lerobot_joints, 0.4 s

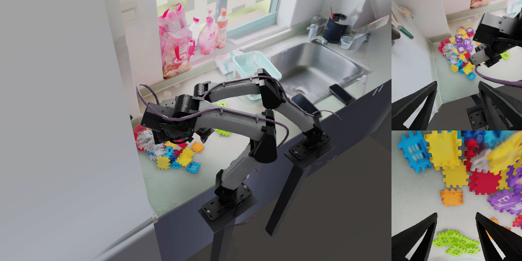R joints 52 140 123 -71 0 -50, 300 149 64, 2 3 -100, 98 21 3, 67. L joints 47 68 79 -82 33 59, 219 328 297, 58 -18 -79, -30 -95 0, 72. Camera -376 655 1093, 52 -38 -76, -58 -81 1
{"right_j1.pos": 51.6, "right_j2.pos": 140.2, "right_j3.pos": 122.8, "right_j4.pos": -70.6, "right_j5.pos": 0.0, "right_j6.pos": -50.5, "right_grip.pos": 75, "left_j1.pos": 46.8, "left_j2.pos": 68.4, "left_j3.pos": 78.6, "left_j4.pos": -81.8, "left_j5.pos": 33.4, "left_j6.pos": 59.0, "left_grip.pos": 80}

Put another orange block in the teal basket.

{"right_j1.pos": 53.3, "right_j2.pos": 143.3, "right_j3.pos": 126.4, "right_j4.pos": -73.1, "right_j5.pos": 0.5, "right_j6.pos": -52.3, "right_grip.pos": 76, "left_j1.pos": 46.8, "left_j2.pos": 68.4, "left_j3.pos": 78.6, "left_j4.pos": -81.8, "left_j5.pos": 33.4, "left_j6.pos": 59.0, "left_grip.pos": 80}
